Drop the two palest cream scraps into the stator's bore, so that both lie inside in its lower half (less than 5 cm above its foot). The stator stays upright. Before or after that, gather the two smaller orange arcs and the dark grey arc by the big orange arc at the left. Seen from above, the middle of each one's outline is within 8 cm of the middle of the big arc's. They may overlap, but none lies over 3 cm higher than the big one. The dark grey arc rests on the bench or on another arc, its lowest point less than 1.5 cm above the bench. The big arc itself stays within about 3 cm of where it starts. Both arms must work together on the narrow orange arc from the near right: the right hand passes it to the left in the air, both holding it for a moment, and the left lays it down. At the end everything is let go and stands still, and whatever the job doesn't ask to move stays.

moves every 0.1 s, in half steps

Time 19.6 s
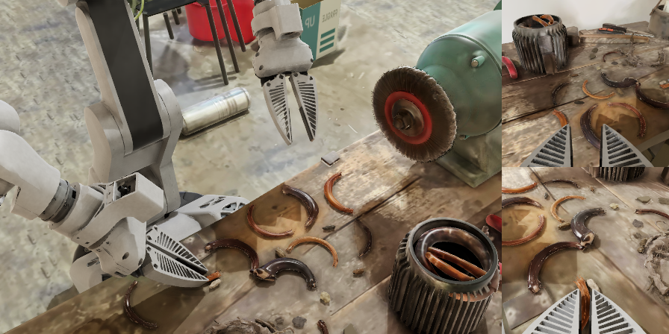C543 R483692391568573506509500400010e378620457 L523672450519557420402501478032e496644593 E500533

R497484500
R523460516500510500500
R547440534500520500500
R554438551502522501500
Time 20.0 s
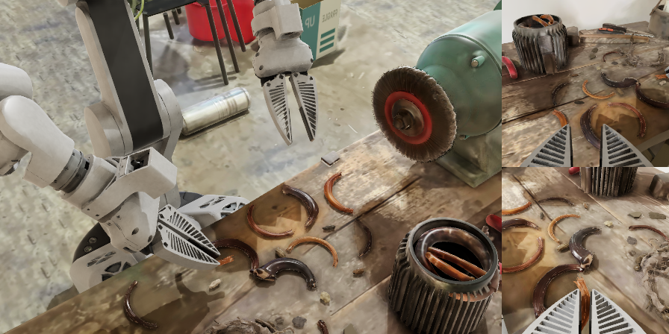C543 R488683394568573499499499400010e376620458 L523672450519557420402501478032e496644593 E500533

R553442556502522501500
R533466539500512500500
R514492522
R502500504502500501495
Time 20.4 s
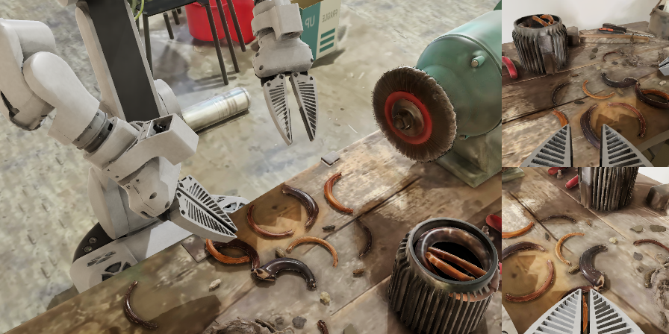C543 R493678400568573493491499400003e376622460 L523672450519557420402501478032e496644593 E500533

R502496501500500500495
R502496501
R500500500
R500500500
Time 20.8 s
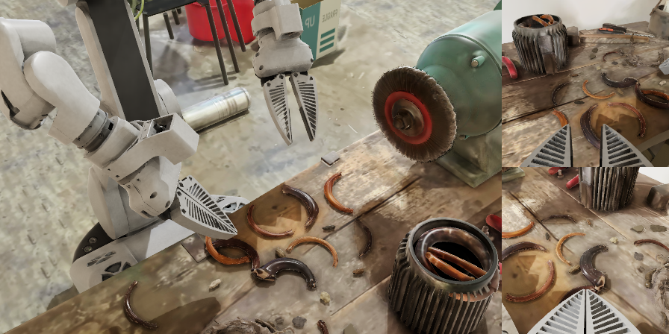C543 R493678400568573493491499400000e376622460 L523672450519557420402501478032e496644593 E500533

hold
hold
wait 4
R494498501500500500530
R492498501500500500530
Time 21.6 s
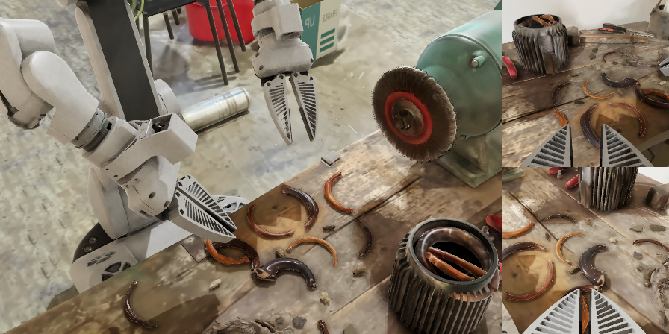C543 R493677400568573493491499400017e375622460 L523672450519557420402501478032e496644593 E500533

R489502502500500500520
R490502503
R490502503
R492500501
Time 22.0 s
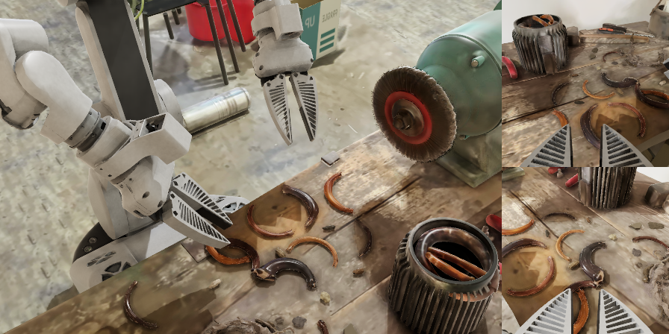C543 R491677400568573493491499400028e374621460 L523672450519557420402501478032e496644593 E500533

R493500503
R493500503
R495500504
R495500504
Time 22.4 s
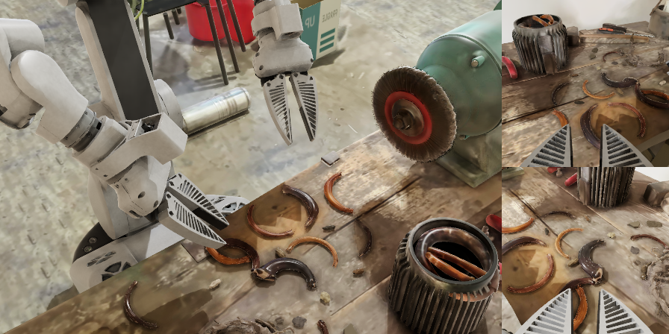C543 R490677400568573493491499400028e373621461 L523672450519557420402501478032e496644593 E500533

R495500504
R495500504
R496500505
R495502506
